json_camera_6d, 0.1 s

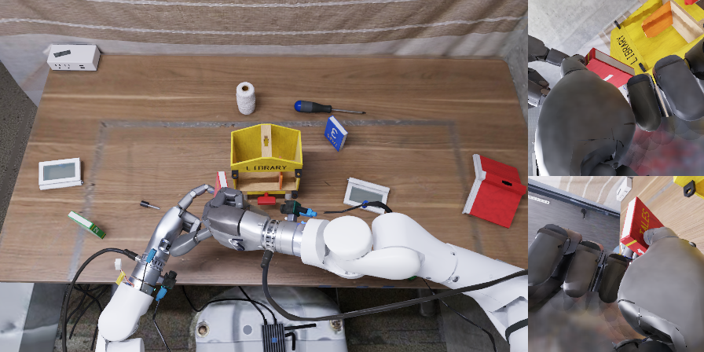R -80 47 810, -26 -53 81, 96 -4 28, 13, tips -33 -153 229, -29 -172 229, -14 -149 134, 6 -152 126, 27 -156 120. L -98 75 858, 97 -24 7, -22 -74 64, 66, tips -50 131 235, -52 208 234, -9 137 133, 10 139 129, 36 142 125. Camera 1037, 0 -43 -90
{"right": {"position": [-0.080, 0.047, 0.810], "rotation": [0.115, -0.849, -0.516, 0.960, -0.039, 0.278], "gripper": 0.013, "thumb": [-0.033, -0.153, 0.229], "index": [-0.029, -0.172, 0.229], "middle": [-0.014, -0.149, 0.134], "ring": [0.006, -0.152, 0.126], "little": [0.027, -0.156, 0.120]}, "left": {"position": [-0.098, 0.075, 0.858], "rotation": [0.102, 0.634, 0.767, -0.222, -0.737, 0.638], "gripper": 0.066, "thumb": [-0.050, 0.131, 0.235], "index": [-0.052, 0.208, 0.234], "middle": [-0.009, 0.137, 0.133], "ring": [0.010, 0.139, 0.129], "little": [0.036, 0.142, 0.125]}}

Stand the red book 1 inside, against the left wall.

{"right": {"position": [-0.080, 0.047, 0.810], "rotation": [0.114, -0.848, -0.517, 0.959, -0.041, 0.279], "gripper": 0.000, "thumb": [-0.033, -0.154, 0.229], "index": [-0.029, -0.172, 0.229], "middle": [-0.014, -0.149, 0.134], "ring": [0.006, -0.152, 0.126], "little": [0.027, -0.156, 0.120]}, "left": {"position": [-0.098, 0.076, 0.858], "rotation": [0.101, 0.634, 0.767, -0.223, -0.737, 0.638], "gripper": 0.029, "thumb": [-0.050, 0.131, 0.235], "index": [-0.052, 0.208, 0.234], "middle": [-0.009, 0.137, 0.132], "ring": [0.010, 0.139, 0.129], "little": [0.036, 0.142, 0.125]}}
